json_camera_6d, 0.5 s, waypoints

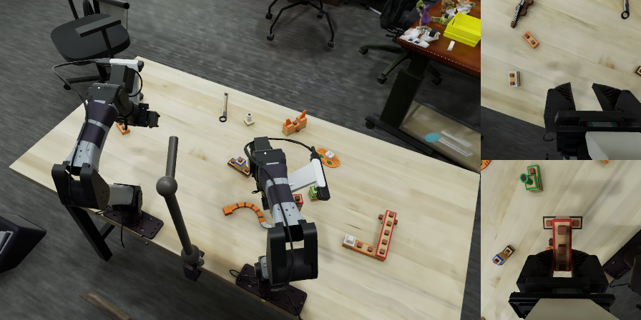R 113 133 1102, 26 48 84, 12 84 -52, 31. L -315 -121 1190, 7 16 99, 99 11 -8, 51. Camera 1064, 0 -63 -78
{"right": {"position": [0.113, 0.133, 1.102], "rotation": [0.959, -0.234, -0.160, 0.119, 0.845, -0.521], "gripper": 0.031}, "left": {"position": [-0.315, -0.121, 1.190], "rotation": [0.124, -0.981, 0.146, 0.990, 0.113, -0.084], "gripper": 0.051}}

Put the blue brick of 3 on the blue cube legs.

{"right": {"position": [0.024, -0.032, 1.217], "rotation": [0.645, -0.737, 0.204, 0.745, 0.545, -0.385], "gripper": 0.000}, "left": {"position": [-0.315, -0.121, 1.190], "rotation": [0.124, -0.981, 0.147, 0.990, 0.112, -0.083], "gripper": 0.051}}
